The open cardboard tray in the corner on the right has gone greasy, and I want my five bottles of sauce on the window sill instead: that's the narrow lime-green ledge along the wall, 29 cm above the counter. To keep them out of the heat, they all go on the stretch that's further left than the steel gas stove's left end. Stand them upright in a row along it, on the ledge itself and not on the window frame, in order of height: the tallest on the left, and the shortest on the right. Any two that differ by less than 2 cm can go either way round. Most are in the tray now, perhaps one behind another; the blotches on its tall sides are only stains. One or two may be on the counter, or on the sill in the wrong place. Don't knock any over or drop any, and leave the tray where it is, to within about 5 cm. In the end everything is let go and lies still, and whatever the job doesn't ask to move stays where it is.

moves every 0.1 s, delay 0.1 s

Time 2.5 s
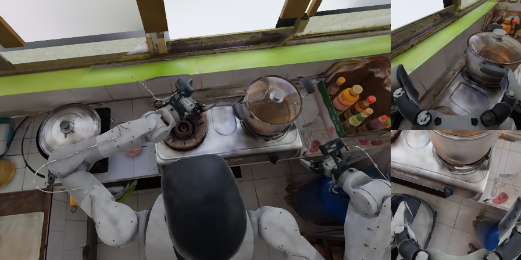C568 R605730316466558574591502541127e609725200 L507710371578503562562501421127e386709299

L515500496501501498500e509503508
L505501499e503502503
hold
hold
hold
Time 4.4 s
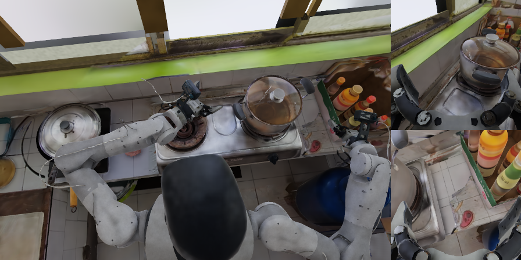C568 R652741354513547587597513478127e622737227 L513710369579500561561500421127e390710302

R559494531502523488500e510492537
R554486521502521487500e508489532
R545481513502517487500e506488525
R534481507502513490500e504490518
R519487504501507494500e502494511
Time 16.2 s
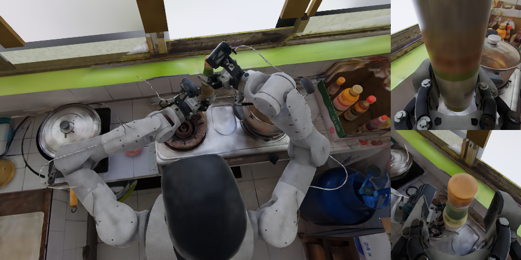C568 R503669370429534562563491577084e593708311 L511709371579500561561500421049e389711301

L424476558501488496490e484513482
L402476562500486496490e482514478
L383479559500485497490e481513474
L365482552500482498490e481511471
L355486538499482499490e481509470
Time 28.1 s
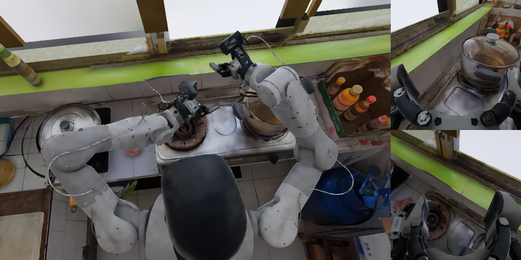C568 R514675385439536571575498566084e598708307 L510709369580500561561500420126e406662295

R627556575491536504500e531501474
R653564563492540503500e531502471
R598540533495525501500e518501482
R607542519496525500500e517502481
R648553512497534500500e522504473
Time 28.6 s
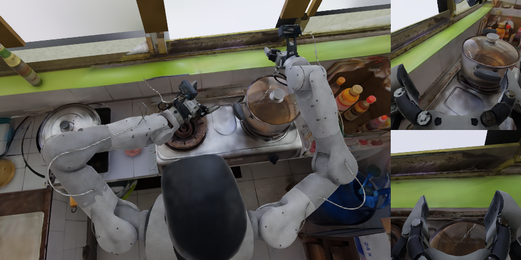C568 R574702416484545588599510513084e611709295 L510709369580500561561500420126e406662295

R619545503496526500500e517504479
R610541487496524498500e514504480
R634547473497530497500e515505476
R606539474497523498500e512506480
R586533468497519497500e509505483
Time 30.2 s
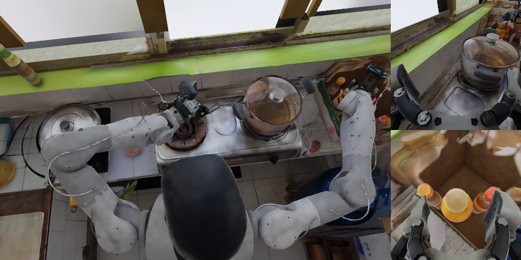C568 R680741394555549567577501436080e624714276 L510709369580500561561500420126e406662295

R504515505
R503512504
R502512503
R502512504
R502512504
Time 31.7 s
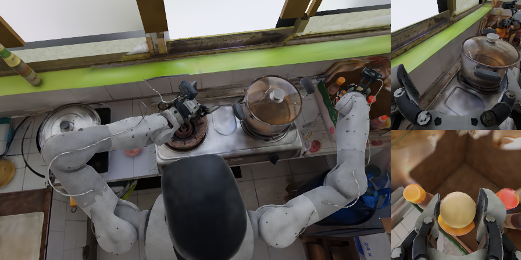C568 R684752398556550567577500436048e621716282 L510709369580500561561500420126e406662295

R500495500
R500489500
R500483500
R500478502
R500484502
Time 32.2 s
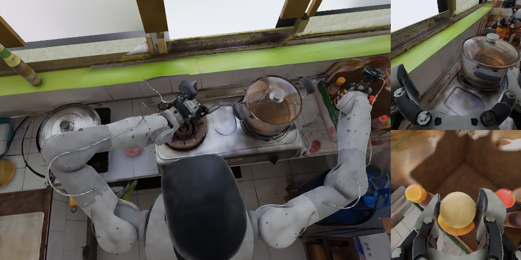C568 R683749398555551566577500436048e621715281 L510709369580500561561500420126e406662295

R500490502
R500494501
R501494502
R501495502
R500495501
R499496501
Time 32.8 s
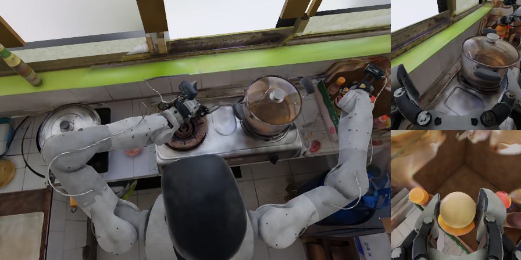C568 R684747398555550566577500436048e621714282 L510709369580500561561500420126e406662295

R500497501
R502498500
hold
hold
hold
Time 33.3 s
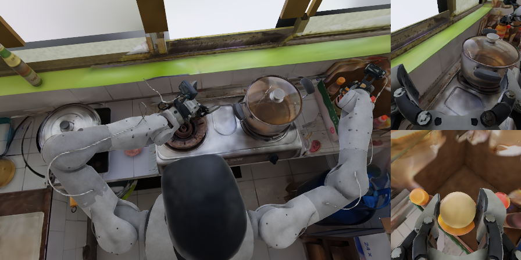C568 R684746398556550566577500436048e621714282 L510709369580500561561500420126e406662295

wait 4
R499497501e499499501
R498487503499500498490e497497504
R496474506498502497490e494493509
R494460508499503496490e491489513
R491449508499504495490e489486515
R491441504499507495490e487484517
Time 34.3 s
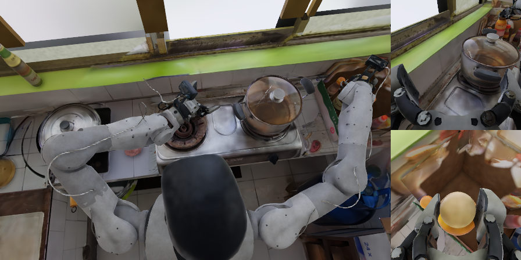C568 R682733401561548563575493434048e618710286 L510709369580500561561500420126e406662295

R488435501500508496490e484481518
R485432498502509497490e483479517
R484431493503510498490e481477516
R482435489504511499490e480477515
R481440486505511501490e480477512
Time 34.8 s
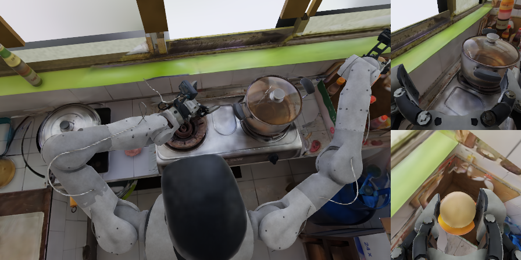C568 R676700398574543552561488422048e610701295 L510709369580500561561500420126e406662295

R480448485505510502490e481479510
R481455485504508503490e482481508
R483465487504506503490e485484506
R486475490504505503490e489488504
R492486494502503502490e493493502
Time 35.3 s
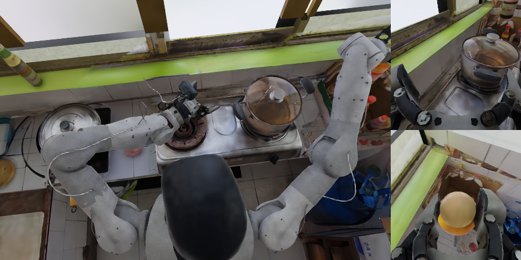C568 R667676391580542542548496412048e602691299 L510709369580500561561500420126e406662295

R496495498e497497501
hold
hold
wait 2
R498500501e500500500
R491497506500496500490e500499500
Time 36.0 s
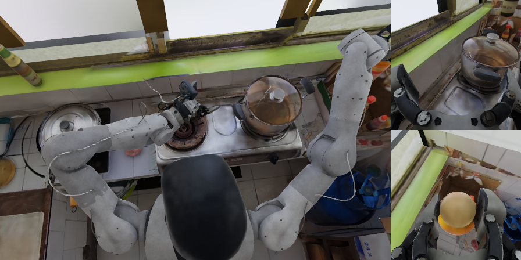C568 R665674390581542542547498412048e600689300 L510709369580500561561500420126e406662295

R480493514501491500490e500498499
R469487519501487499490e500496498
R460483522501484498490e499494498
R449480525502481498490e498493497
R437478527502477498490e498491497
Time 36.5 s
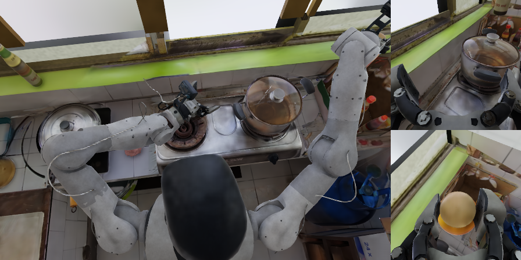C568 R651669399570542558564499424048e600688299 L510709369580500561561500420126e406662295

R427478525501474498490e497490496
R419478521501473497490e497490496
R410479516501471496490e498490495
R403481509501469496490e498490494
R399485500501468497490e499489494
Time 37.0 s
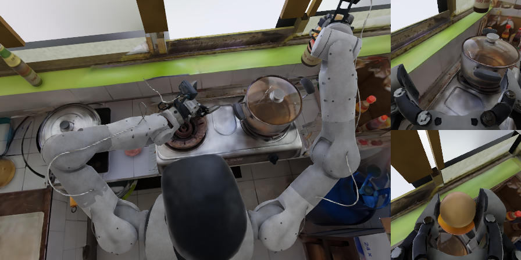C568 R609660411534540585593497464048e599683297 L510709369580500561561500420126e406662295

R397489492500468497490e499489493
R397494483499468496490e498489493
R400499474499469497490e498490493
R405503467499470498490e499490493
R412507461498471498490e499490493
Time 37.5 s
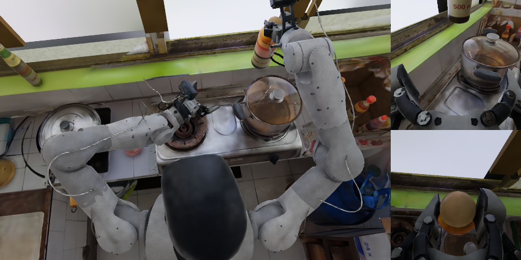C568 R554658405481541589597494523048e598678294 L510709369580500561561500420126e406662295

R420510456497473498490e498491493
R429511454496476499490e498491494
R439512455496478500490e498492494
R449511458496481500490e499493494
R461510463496485501490e499495495
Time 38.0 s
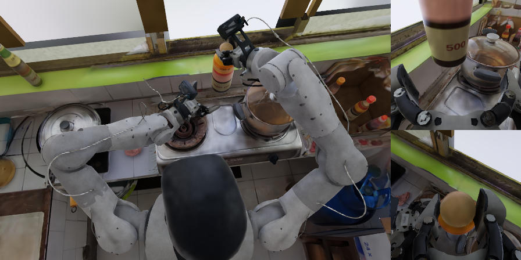C568 R514664382444547568576496565048e597674290 L510709369580500561561500420126e406662295

R469508469496488501490e500496496
R480506477497491501490e500497497
R489502487499495501490e500498498
R497499496e500500499
R501498500
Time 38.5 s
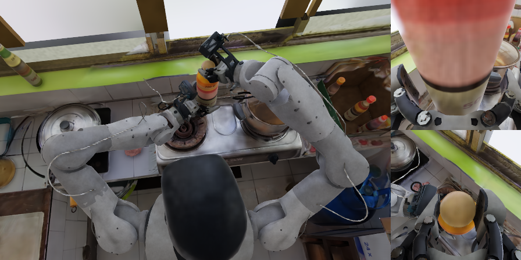C568 R501668370434550555564500577048e597672289 L510709369580500561561500420126e406662295

R502497501
R502497501
R502497501
R502497501
R501497501
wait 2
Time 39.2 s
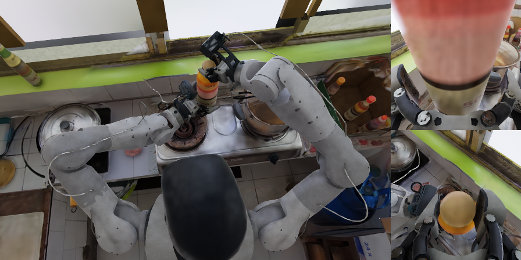C568 R501668370433550555564500577048e597672289 L510709369580500561561500420126e406662295

hold
hold
L500500500500500500460
L500500500500500500460
L500500500500500500460
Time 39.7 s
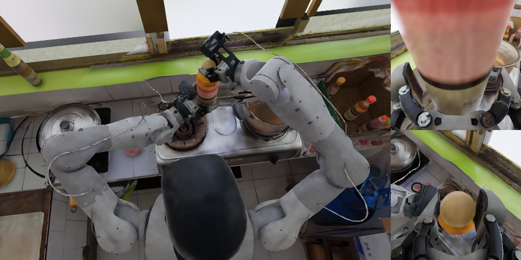C568 R501668370433550555564500577048e597672289 L510709369580500561561500420113e406662295

L500500500500500500460
L500500500500500500460
L500500500500500500460
L500500500500500500460
L500500500500500500460
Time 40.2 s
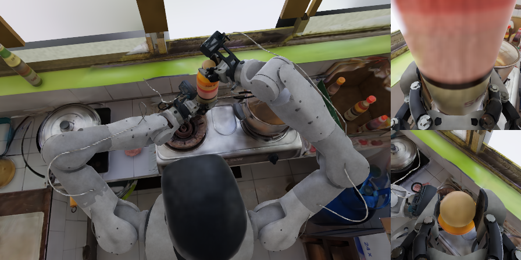C568 R501668370433550555564500577048e597672289 L510709369580500561561500420082e406662295

R500501500500500500532
R500501500500500500532
R500502499499500499527
R500503500499500499508 L501498500
R500503500 L501498500
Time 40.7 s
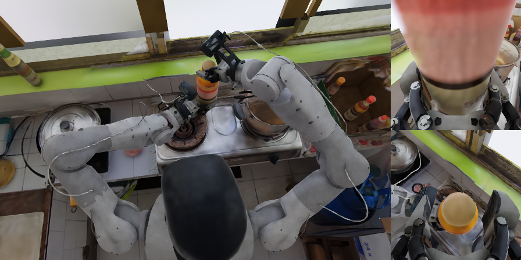C568 R501667370433549555564501577078e597672289 L510710369580501561561500420082e407662295

R500503500 L500498500
R500502500 L500498500
hold
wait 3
L498497501e496502499
L491492503498502497490e483509497
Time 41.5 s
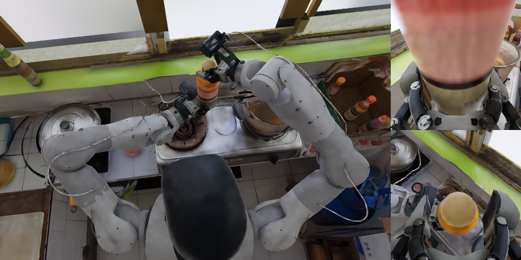C568 R501667370433550555564501577079e597672289 L510710369580500561561500420082e407662295

L481487506495503494490e468519493
L467483512495502493490e457529487
L455481513496502494490e451535480
L443485514497501496490e452538473
L436490513e457537469
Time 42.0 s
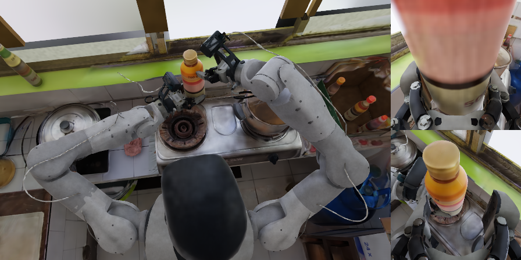C568 R501667370433550555564501577079e597672289 L495703372583499555555490417082e388675289

L437497510499498501490e465534468
L446501506499497502490e475526472
L465500503e486516481
L487501501e495506493
hold
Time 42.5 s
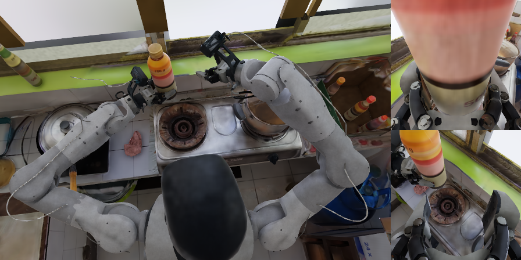C568 R501667370433550555564501577079e597672289 L471702376582500558557490419082e374688276

hold
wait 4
L496500503500499500490e499501499
L484499513501495499490e498506499
L466498527502489498490e495513497
L446500538502484497490e493518495
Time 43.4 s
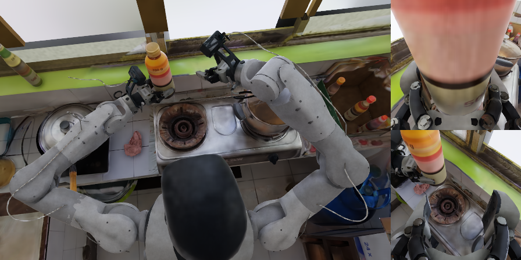C568 R501667370433550555564501577079e597672289 L467702379579499561561490421082e373690276

L427503544502480497490e492521492
L407507546502475497490e492523488
L390511542502472498490e491523485
L378515532501470500490e492521481
L370517521500469501490e493517479
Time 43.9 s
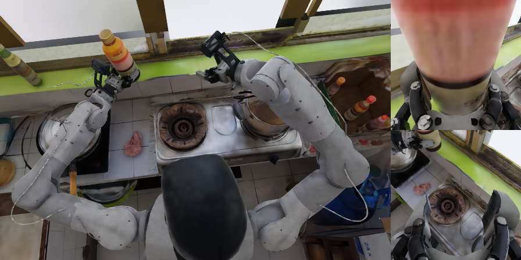C568 R501667370433550555564501577079e597672289 L423706400548494588587490452082e369700271

L368518508500470503490e494513479
L374517496500472505490e495509479
L387512487499475505490e496506481
L406508482499479505490e497503484
L430504483499484504490e498501488
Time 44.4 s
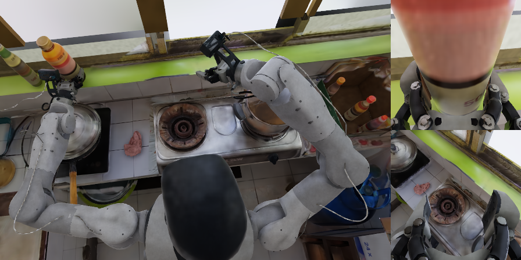C568 R501667370433550555564501577079e597672289 L361714402501496600600497499082e366706261

L459502488499490503490e499500493
L485499495500496502490e500500497
L497499499
hold
hold
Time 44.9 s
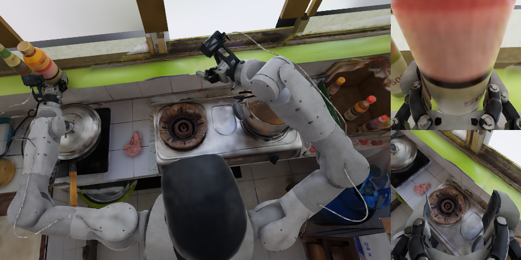C568 R501667370433550555564501577079e597672289 L347715398489497599599501511082e365706258

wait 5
L500501504
L499503507
L499504508
L499503507
L499503507
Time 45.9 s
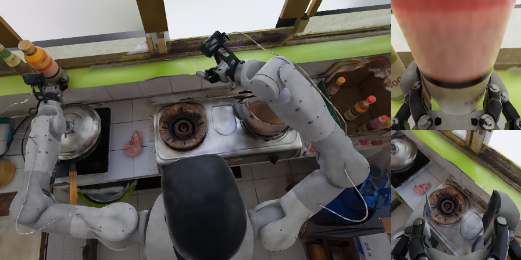C568 R501667370433550555564501577079e597672289 L346716400489497599599501511082e366707261

L499502506
L499502505
L499502505
L500502505
L500501504
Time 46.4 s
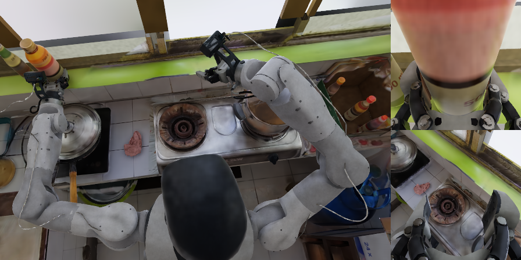C568 R501667370433550555564501577079e597672289 L346717403489497599599501511082e367708264

L500501503
L500502504
L500502504
L500502504
L499502502
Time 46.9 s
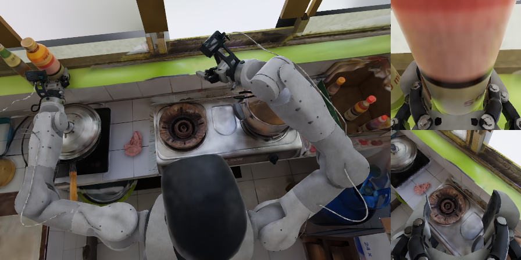C568 R501667370433550555564501577079e597672289 L345718405489496599599501511082e367709266

L500504500
L500505500
L501507500
L501506500
L500505500499500499528
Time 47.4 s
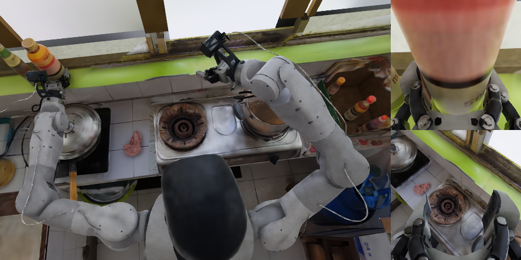C568 R501667370433550555564501577079e597672289 L345719405489496599599501511082e367710266

L500503500500500499528
L500503500499500500523
L501506500498501500507
L501506500
L500505500
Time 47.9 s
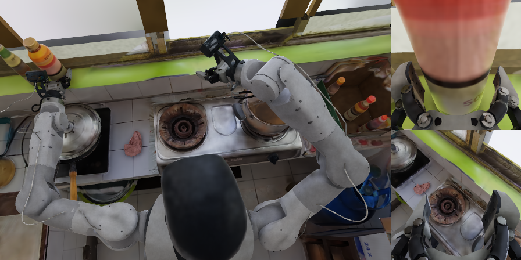C568 R501667370433550555564501577079e597672289 L345719405489496599599500511108e367710266

L500504500
L500503500
hold
hold
hold
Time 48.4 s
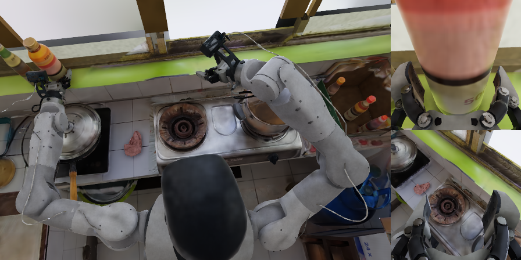C568 R501667370433550555564501577079e597672289 L345719405489496599599500511108e367709265

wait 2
L502497494501501501500e499497494
L506491479502504504500e495491479
L511486461504508506500e493484462
L515489446504510505500e495481449
L518496440503509502500e499482445
L518500446503507500500e502487451
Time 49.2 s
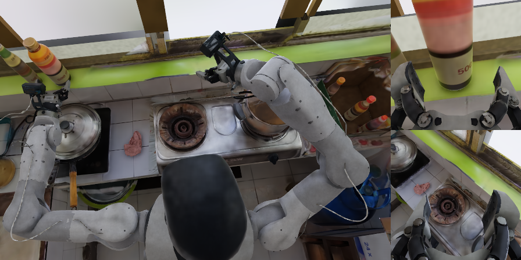C568 R501667370433550555564501577079e597672289 L349715388501491600600507499108e365704251

L514502464502505499500e503493468
L507501485e502498487
L503499497
L502498500
L502498500
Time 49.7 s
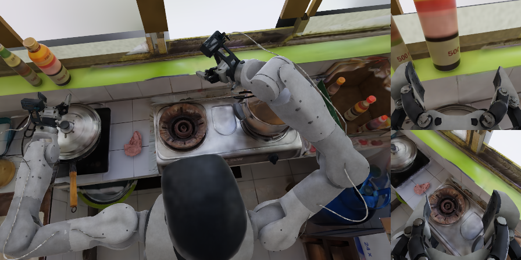C568 R501667370433550555564501577079e597672289 L353716376507489599600506494108e365701239

L502498500
hold
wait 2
L507500504500501499500e500501503
L528502516500505498500e498504512
L560504532499510497500e497507526
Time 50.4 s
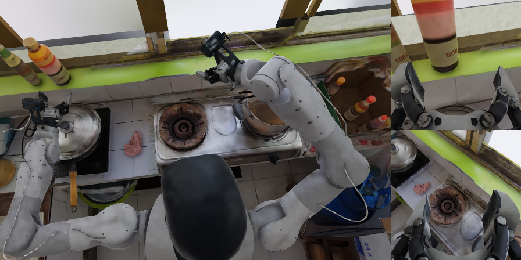C568 R501667370433550555564501577079e597672289 L356716377508488599600505493108e365701241

L591504542498514496500e498509538
L618499543498518496500e500510548
L639494536498521496500e505509555
L654490524498523497500e511506561
L663488507498524499500e517503563
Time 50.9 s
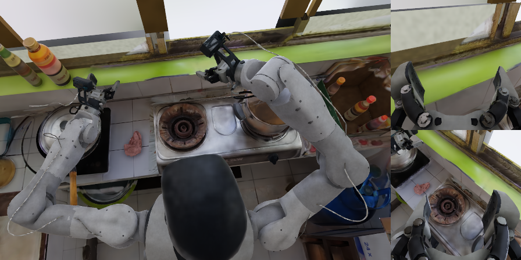C568 R501667370433550555564501577079e597672289 L410716395535491593594499465108e367705262

L663487487498525500500e523500562
L655488469498525501500e528497557
L639490457498523503500e531495551
L618493450498520504500e531493543
L593494449498516504500e528493534
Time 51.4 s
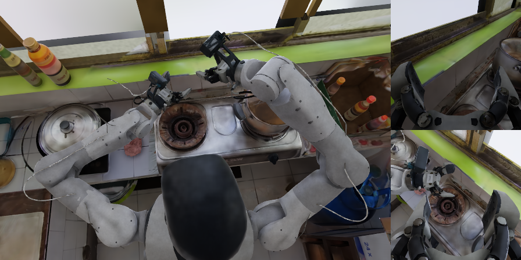C568 R501667370433550555564501577079e597672289 L487711383569496572572499431108e379705291

L567497457499512503500e523494524
L539498473500508502500e514496514
L515500490500503501500e506498505
L503501499
hold
